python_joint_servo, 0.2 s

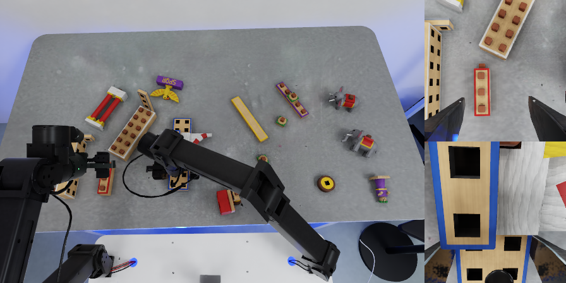R joints 59 139 123 -72 3 59, 257 97 19, 1 0 -100, -1 -100 0, 63. L joints 1 61 65 -68 0 0, 240 298 197, 42 -1 -91, -2 -100 0, 61. Camera 5 -8 847, 41 0 -91, -1 -100 0
right.servo_j([1.029, 2.433, 2.140, -1.256, 0.048, 1.022])
right.gripper.move(0.063)
left.servo_j([0.011, 1.063, 1.134, -1.179, 0.001, -0.001])
left.gripper.move(0.061)

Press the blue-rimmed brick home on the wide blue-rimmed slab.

right.servo_j([1.027, 2.440, 2.126, -1.242, 0.047, 1.020])
right.gripper.move(0.022)
